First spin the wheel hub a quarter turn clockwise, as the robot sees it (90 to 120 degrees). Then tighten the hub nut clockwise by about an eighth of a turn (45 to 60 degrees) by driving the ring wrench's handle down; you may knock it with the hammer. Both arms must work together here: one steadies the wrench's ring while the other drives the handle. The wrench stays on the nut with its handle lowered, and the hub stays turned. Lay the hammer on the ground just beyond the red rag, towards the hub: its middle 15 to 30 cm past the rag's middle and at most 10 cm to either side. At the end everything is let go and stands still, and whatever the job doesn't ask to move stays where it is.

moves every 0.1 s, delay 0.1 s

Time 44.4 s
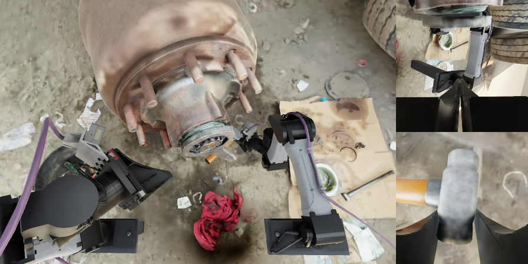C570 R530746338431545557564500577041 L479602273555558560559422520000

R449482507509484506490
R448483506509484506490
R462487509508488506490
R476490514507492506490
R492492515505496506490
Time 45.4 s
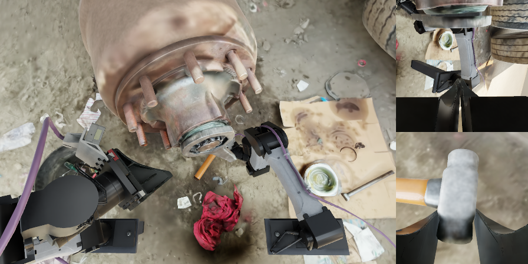C570 R511759328422547542548502588041 L479602273555558560559422520000

R509494502
R509494502
R509494502
R508494502
R508494502
R508494502
R508494502
R507494502
R504494503
R501494504
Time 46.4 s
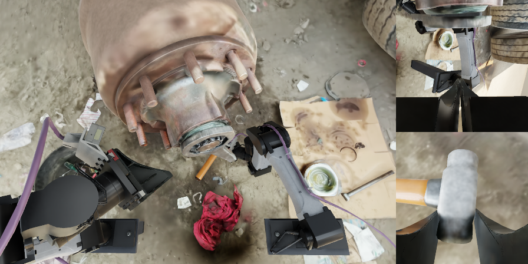C570 R512759328422547541549505587041 L479602273555558560559422520000

R499494504
R499494505
R498494505
R497494506
R497495506
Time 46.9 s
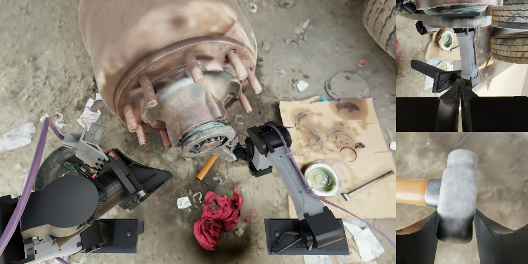C570 R513759327422547541549505587041 L479602273555558560559422520000

R497495506
R497495506
R497495506
R499494502501500500537
R500493499500501500537
R502492499500501500531
R507501491497501499500
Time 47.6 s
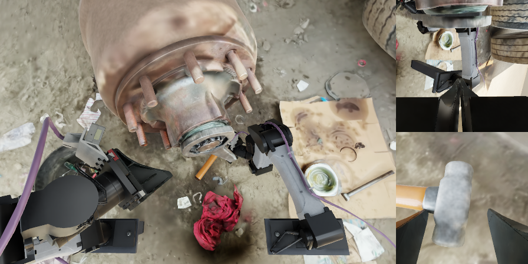C570 R513754330421544542549503587077 L479602273555558560559422520000

R511495488496501498500
R516490483495502497500
R527488490495506497500
R536489499496509497500
R544493509497513497500
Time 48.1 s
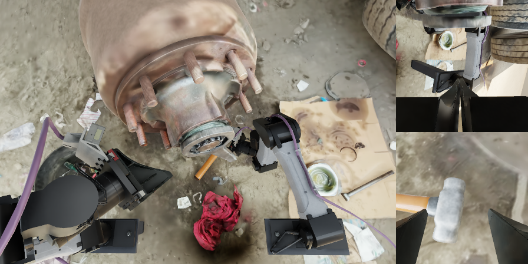C570 R516742332421542544550503586077 L479602273555558560559422520000

R546494514498514497500
R532505503497510496500
R517515491495506496500
R508523482493503496500
R505526480492502496500
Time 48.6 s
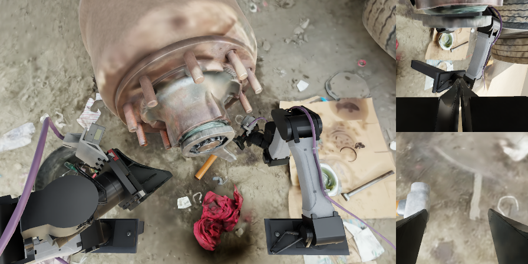C570 R528733341427539556561500579077 L479602273555558560559422520000

R505525481493502496500
R505525482493502496500
R504524483493502496500
R504523484494502497500
R503519486495501498500
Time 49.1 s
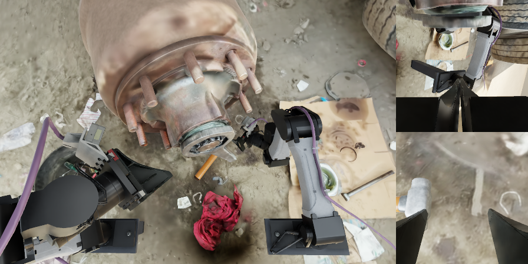C570 R529736339428542555562501579077 L479602273555558560559422520000

R502513490497501498500
R500505496
hold
hold
hold
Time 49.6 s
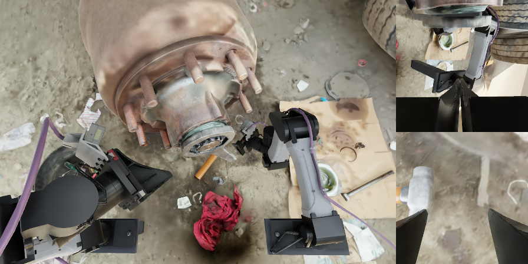C570 R529739336430545555562502578077 L479602273555558560559422520000

hold
hold
hold
hold
hold
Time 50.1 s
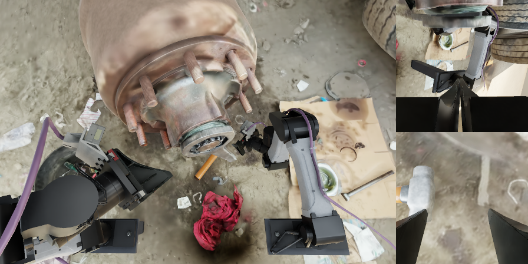C570 R529739336430545555562502578077 L479602273555558560559422520000

hold
hold
hold
hold
hold
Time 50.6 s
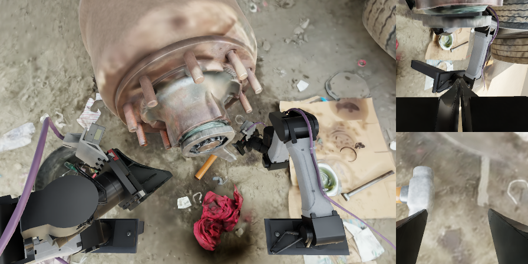C570 R529739336430545555562502578077 L479602273555558560559422520000

hold
hold
hold
hold
hold
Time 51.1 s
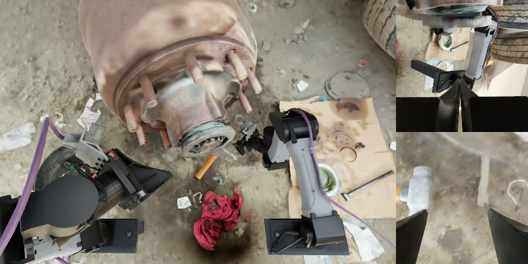C570 R529739336430545555562502578077 L479602273555558560559422520000

done
